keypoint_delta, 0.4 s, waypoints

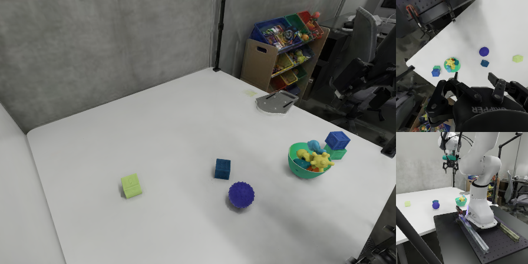R 339 243 361, -8 99 15, -99 -7 -9, 88. Camera 643, 1 66 75, 100 -1 0

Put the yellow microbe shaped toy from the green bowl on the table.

R548631591535488467534516497
